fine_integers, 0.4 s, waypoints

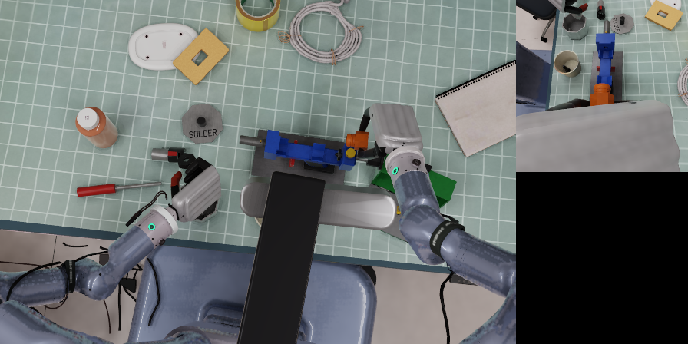R 435 -150 230, -8 51 -85, 100 3 -8, 31, tips -13 69 146, -28 114 143, -27 76 81, -46 82 80, -64 89 75. L 355 173 108, 52 31 -80, 43 -90 -7, 31, tips 13 69 143, 28 116 141, 26 80 79, 43 82 74, 61 89 69. Camera 141 7 1386, 18 2 -98, 13 -99 0
43511,-14974,22969,-18789,-18876,-4380,3089,-1283,6911,14591,-2812,11421,14322,-2719,7632,8122,-4582,8249,7954,-6350,8890,7483,35477,17328,10784,-27352,-5831,-8886,3132,1301,6865,14261,2821,11635,14101,2598,7957,7888,4329,8157,7433,6118,8924,6929

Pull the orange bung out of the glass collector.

43502,-14977,22959,-18778,-18877,-4387,0,-1284,6894,14597,-2812,11408,14317,-2719,7632,8121,-4582,8249,7954,-6349,8890,7481,36488,16915,12360,-27836,-6325,-7916,0,1302,6842,14269,2821,11611,14093,2598,7957,7888,4329,8157,7433,6118,8924,6929
